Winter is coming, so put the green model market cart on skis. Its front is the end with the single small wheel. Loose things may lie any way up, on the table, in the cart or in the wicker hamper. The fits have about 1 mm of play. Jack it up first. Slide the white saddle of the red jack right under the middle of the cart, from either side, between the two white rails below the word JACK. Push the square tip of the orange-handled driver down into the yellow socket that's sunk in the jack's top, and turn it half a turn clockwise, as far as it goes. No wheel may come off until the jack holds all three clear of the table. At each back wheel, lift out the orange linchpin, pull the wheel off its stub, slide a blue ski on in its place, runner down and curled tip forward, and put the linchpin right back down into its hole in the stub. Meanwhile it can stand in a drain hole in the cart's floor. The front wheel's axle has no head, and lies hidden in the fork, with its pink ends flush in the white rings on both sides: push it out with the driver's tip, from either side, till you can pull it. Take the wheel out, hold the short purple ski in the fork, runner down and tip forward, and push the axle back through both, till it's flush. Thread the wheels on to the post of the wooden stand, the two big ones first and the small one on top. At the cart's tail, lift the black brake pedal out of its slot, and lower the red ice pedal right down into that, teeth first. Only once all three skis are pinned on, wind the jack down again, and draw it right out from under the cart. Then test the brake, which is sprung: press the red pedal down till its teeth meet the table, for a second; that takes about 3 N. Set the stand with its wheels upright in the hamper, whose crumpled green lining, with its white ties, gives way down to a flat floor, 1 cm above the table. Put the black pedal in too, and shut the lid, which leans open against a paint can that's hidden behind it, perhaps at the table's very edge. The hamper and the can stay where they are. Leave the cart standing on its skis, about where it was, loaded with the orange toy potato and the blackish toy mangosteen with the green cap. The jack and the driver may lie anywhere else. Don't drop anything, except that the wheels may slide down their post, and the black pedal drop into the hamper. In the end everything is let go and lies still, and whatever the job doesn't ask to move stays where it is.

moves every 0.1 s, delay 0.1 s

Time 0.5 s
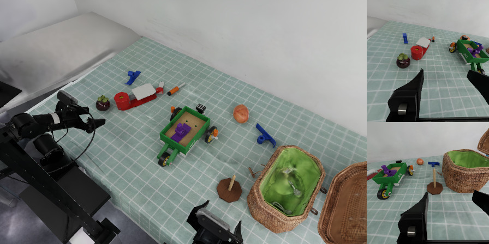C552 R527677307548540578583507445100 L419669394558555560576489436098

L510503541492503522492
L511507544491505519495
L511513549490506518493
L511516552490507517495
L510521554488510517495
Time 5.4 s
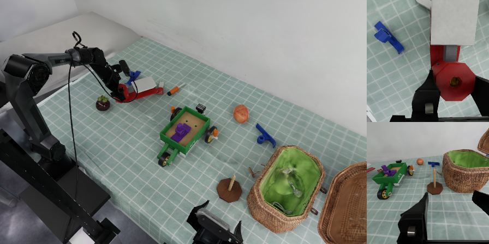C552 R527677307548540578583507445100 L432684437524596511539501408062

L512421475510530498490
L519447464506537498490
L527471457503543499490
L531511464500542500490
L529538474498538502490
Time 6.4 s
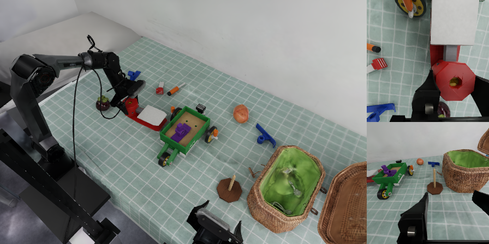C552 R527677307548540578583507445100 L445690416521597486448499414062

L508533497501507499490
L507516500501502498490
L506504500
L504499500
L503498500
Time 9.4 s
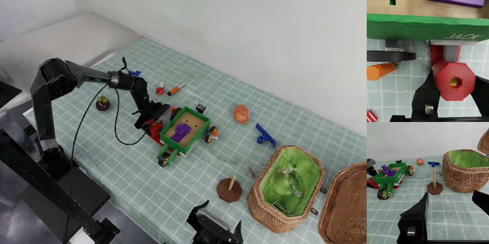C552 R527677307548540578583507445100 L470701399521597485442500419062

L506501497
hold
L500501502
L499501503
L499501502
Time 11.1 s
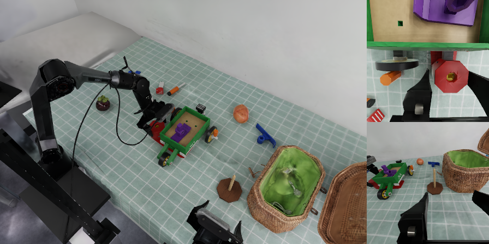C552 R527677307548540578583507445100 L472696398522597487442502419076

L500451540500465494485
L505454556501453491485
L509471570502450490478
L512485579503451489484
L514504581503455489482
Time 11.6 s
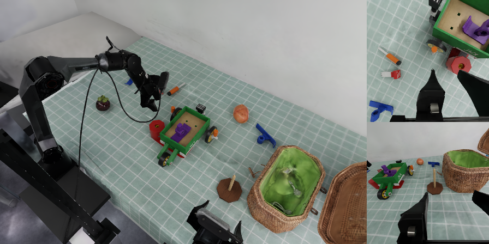C552 R527677307548540578583507445100 L473678417533594503490507401051

L514519581502457490489
L514530576501455489495
L514535573500453487500
L514532557499461487500
L513527542499470488500
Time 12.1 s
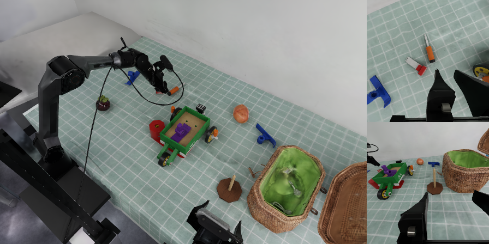C552 R527677307548540578583507445100 L479688447535589528552506415037

L509516524500483492500
L506506513501492495500
L504500507501497497500
L503499505
L503499505
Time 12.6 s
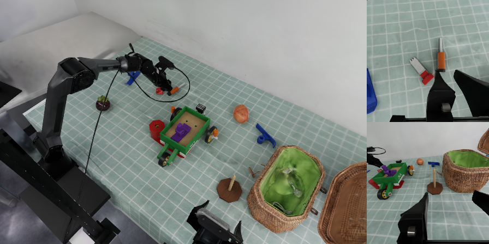C552 R527677307548540578583507445100 L481694454535587534568501427037

L502500505
L502500504
L501501502
hold
hold
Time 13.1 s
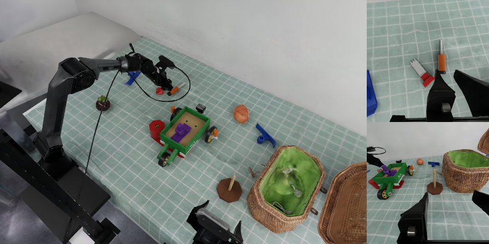C552 R527677307548540578583507445100 L481693456536586535569501427037

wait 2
L506510503
L512520506
L514527507
L514529507499500501500
L510518503
L506507500
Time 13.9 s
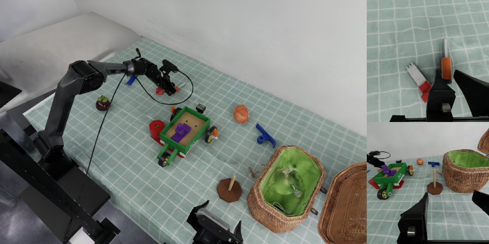C552 R527677307548540578583507445100 L485702459536587535569500428037

L504500498
L503498498
L503499497
L502500496
L502500497
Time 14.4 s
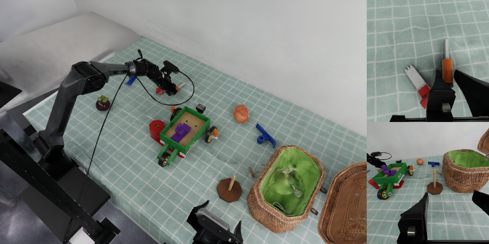C552 R527677307548540578583507445100 L486703459536587535569501428037

L501500498
hold
hold
hold
L500500499500500500474
L500500500500500500474
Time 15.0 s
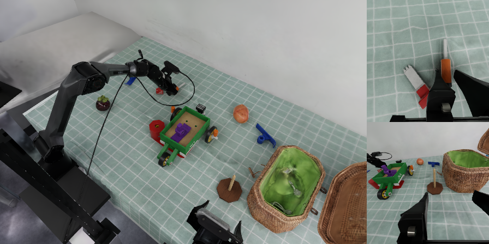C552 R527677307548540578583507445100 L486703459536587535569501428030

L500500500500500500488
L500500500500500500492
L499500500500500500492
L500500500500500500492
L499487499501502501490
L498474497502503502490
L495466489511516512490
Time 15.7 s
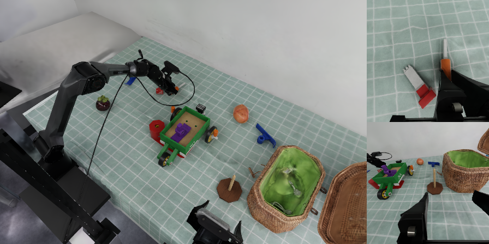C552 R527677307548540578583507445100 L486703459535587534569501427019

L493461482520528521490
L492461473526539528490
L490465467528543533490
L488466461528544535490
L488465457529544535490
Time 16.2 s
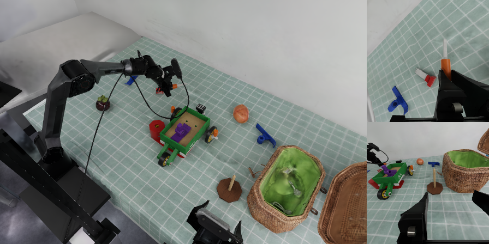C552 R527677307548540578583507445100 L484688449526585545525540412019

L487464450529544535490
L487463445529544535490
L484465442530543535490
L481468441530542535490
L480475446531542534490
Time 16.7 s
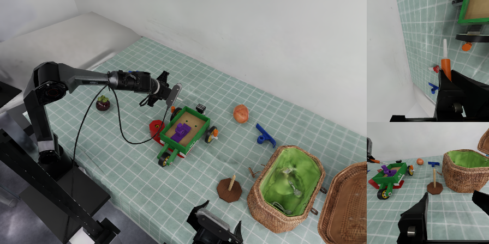C552 R527677307548540578583507445100 L480673426524575562447563444019

L480479451531542534490
L482485459532542534490
L484489465533542533490
L488494471533541532490
L491497474533539531490
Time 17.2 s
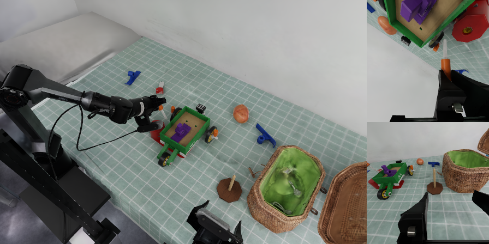C552 R527677307548540578583507445100 L474667405538560571409537517019

L494501481528531525490
L496505486522524519490
L496503495514513510490
L497500499508506505490
L499497502504502502490
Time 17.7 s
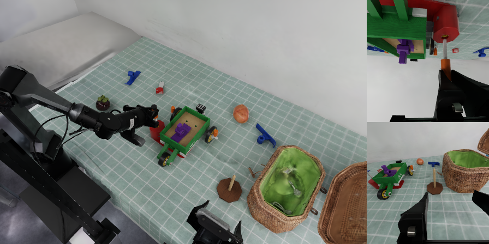C552 R527677307548540578583507445100 L472669397550551570418501557019

L499497502
L499497502
L499497502
L499497502
L499498502
L499498502
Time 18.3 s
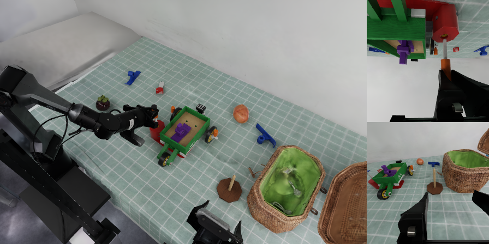C552 R527677307548540578583507445100 L472669397550551570419499559019

L499499502
L499499502
hold
hold
hold
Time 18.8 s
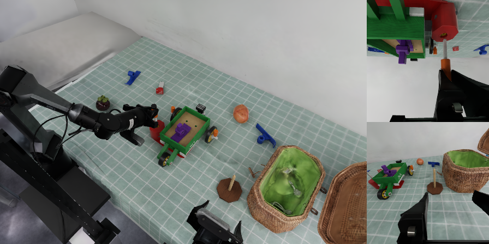C552 R527677307548540578583507445100 L472668397550550571419499558019

L500502500
L500504500500500499490
L499507500
L498510501
L499510501
L499508501
L500507500
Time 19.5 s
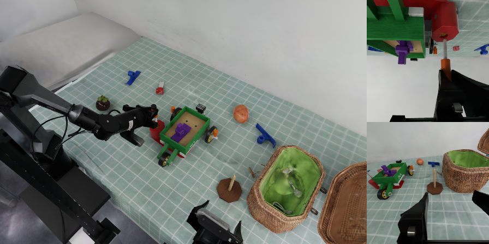C552 R527677307548540578583507445100 L472669398551549571419499559019

L499507500
L499507500
L499507500
L500505499
L500503499
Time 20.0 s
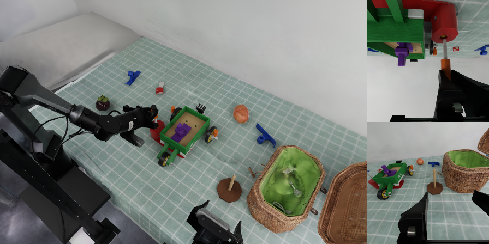C552 R527677307548540578583507445100 L471670398551549571419499559019

L500502499
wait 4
L500503500
L501505500499500500490
L501504499
hold
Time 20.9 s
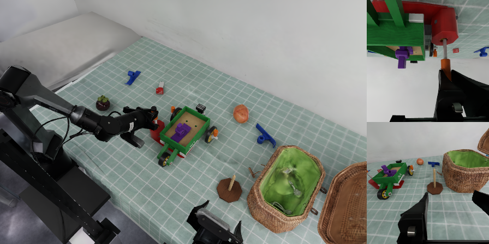C552 R527677307548540578583507445100 L471672397550550570419499559019

hold
hold
L500500501
L500502501
L500504500
L500505500
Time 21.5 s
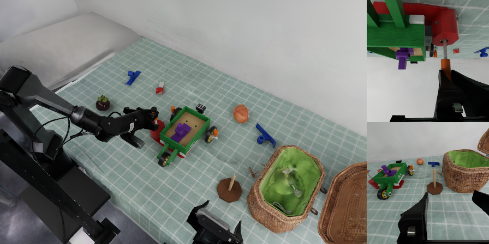C552 R527677307548540578583507445100 L472672397551550570419499559019

L500507500
L500509500
L500507500
L500504500
hold
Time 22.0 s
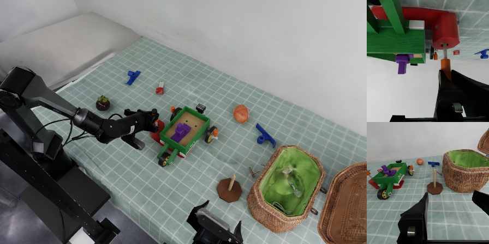C552 R527677307548540578583507445100 L472675397551550570419499559019

hold
hold
L500505501
L501509501
L501507501
L500503501
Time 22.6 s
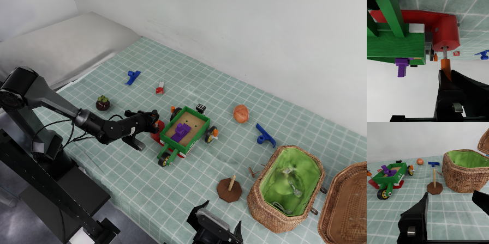C552 R527677307548540578583507445100 L472677397551550570419499559019

hold
hold
hold
hold
L500500501500500500521
L500500500500501500521
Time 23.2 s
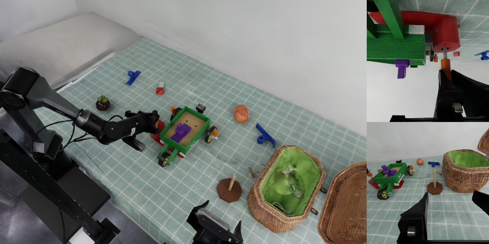C552 R527677307548540578583507445100 L472677397551550570419499559023

L500500500500500500514
hold
hold
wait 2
L494494490
L488488481499501500500
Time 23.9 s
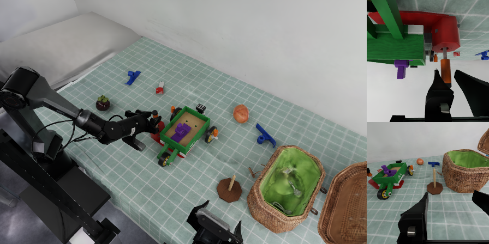C552 R527677307548540578583507445100 L472677397551550570420499559039

L486481482494491492500
L486477488489481484500
L490477496482469473500
L494477500477463466500
L496479502475459462500
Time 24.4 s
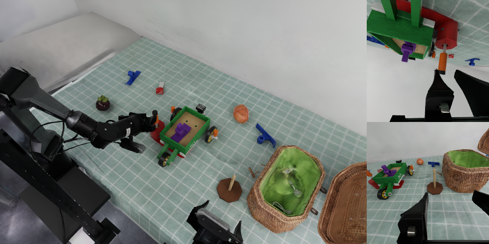C552 R527677307548540578583507445100 L468671392546551573411522540039

L496482501475458462500
L496485500476457462500
L497489500476457462500
L498491500477457462500
L499492500477457462500
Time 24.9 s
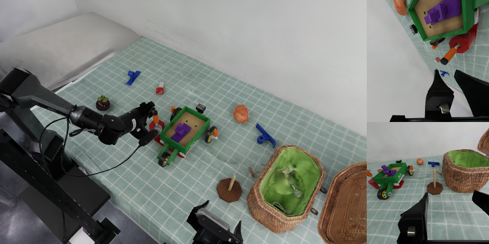C552 R527677307548540578583507445100 L468663392530556578434571475039

L500494502477456463500
L501496504477455463500
L501500505477455464500
L501503506477455464500
L501506506478454465500
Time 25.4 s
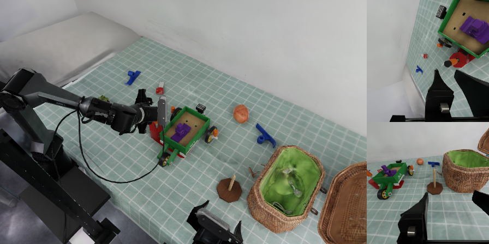C552 R527677307548540578583507445100 L470661394516568572505572431039

L502507506478453466500
L503509504478452468500
L504510503478451468500
L504511501478450470500
L504511500478449471500
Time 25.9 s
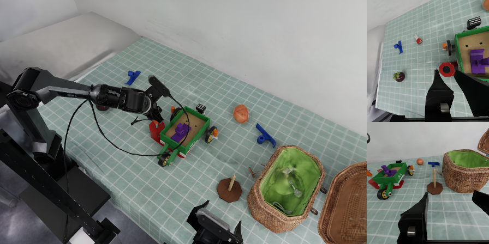C552 R527677307548540578583507445100 L471664397507582557576532444039

L504512498479449474500
L504513497480450477500
L504517498485460485500
L504521501488470492500
L502524504493482499500
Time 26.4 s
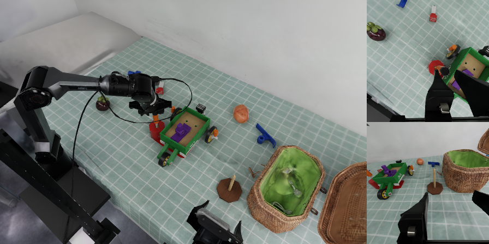C552 R527677307548540578583507445100 L472670397503592538600496503039

L501525506496490504500
L501516504498496503500
L501507502
hold
hold
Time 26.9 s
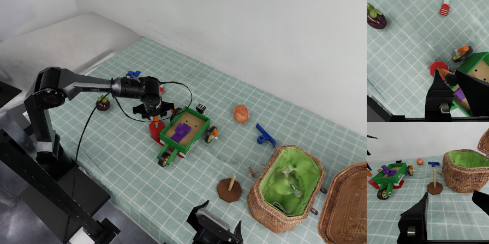C552 R527677307548540578583507445100 L472678399495594535599500514039

L502500499
L502500499
L502500499
L502499500
hold
hold
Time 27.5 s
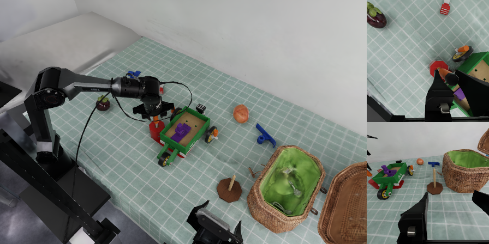C552 R527677307548540578583507445100 L472678399496594534599500514039

L501500500500500500472
L500500500500500500472
L500501500500500500485
L500501500500500500492
L500501500500500500492
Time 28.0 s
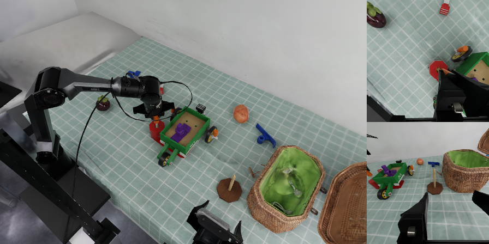C552 R527677307548540578583507445100 L472677399496594534599499515020

L499501500500500500492
L499501500500509501490
L499501500501519502490
L499501500501528502490
L500501500501532501490
L500501500501533501490
L500501501502534501490
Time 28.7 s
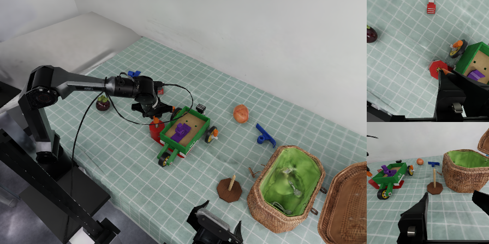C552 R527677307548540578583507445100 L473677399505594534599499487020

L500501501502534501490
L500501501502534501490
L500501501502534502490
L499501501502534502490
L499501501502534501490
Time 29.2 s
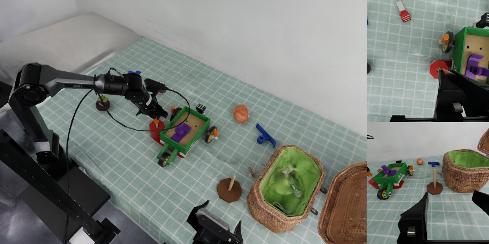C552 R527677307548540578583507445100 L473677399519594528583500445020

L499501500502534501490
L499501500502534501490
L499501499502534501490
L499501499502534501490
L499501499502534501490
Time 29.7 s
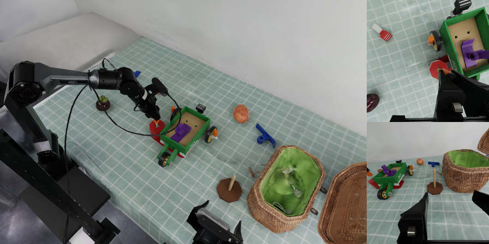C552 R527677307548540578583507445100 L473677398530594517551499414020

L499502499503535501490
L498502499503535501490
L498502499503536501490
L499501499503536501490
L499502499503537502490
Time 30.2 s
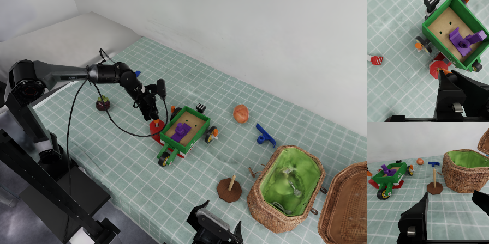C552 R527677307548540578583507445100 L473677398535594503510499400020

L498502499503537502490
L498502499503537501490
L497502498502537501490
L497502498502537501490
L497502498502537501490
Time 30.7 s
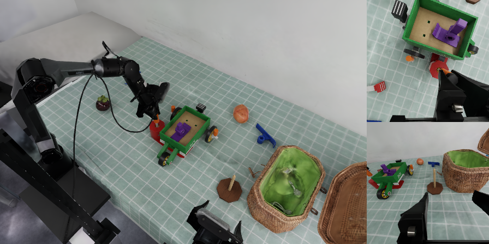C552 R527677307548540578583507445100 L473677397532594487465499406020

L497502498502535501490
L497501498502532501490
L497502498502522500490
L497502499502514500490
L498501499501508500490
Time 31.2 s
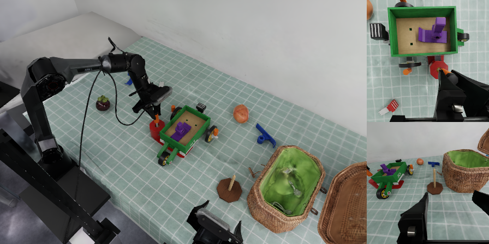C552 R527677307548540578583507445100 L473677397526594478435500424020

L498501500501507500490
L499501500502506500490
L499502500502506500490
L499501500501505500490
L499501501501504500490
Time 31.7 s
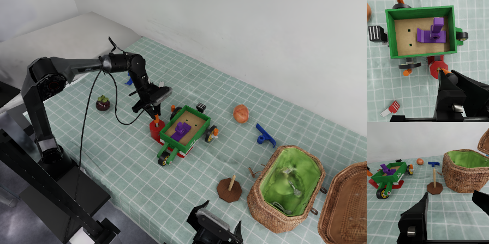C552 R527677307548540578583507445100 L473677397525594477432500426020

hold
hold
hold
hold
L499501500500500500521
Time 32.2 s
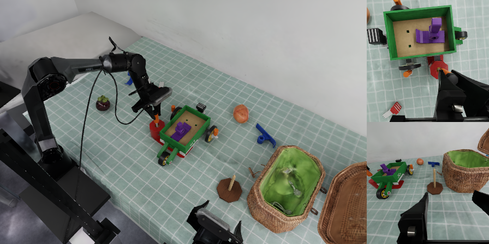C552 R527677307548540578583507445100 L473677397525594476430501428020

L499501500500500500521
L499501500500498501513
L500499498498495501500
L500499498498495501500
L500499498498496500500
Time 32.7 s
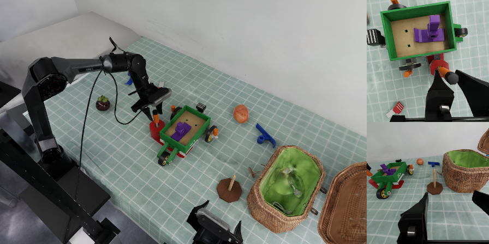C552 R527677307548540578583507445100 L472678398524594477428502431039

L502499499499488499500
L504499499499479498500
L505496500500463498500
L505494501500453497500
L505494501500450497500
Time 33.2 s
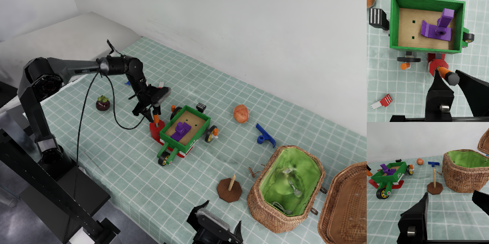C552 R527677307548540578583507445100 L472679397528595483451499413039

L504495502500450497500
L503495503500453497500
L503494503501455497500
L503494504501458497500
L503494504501459497500
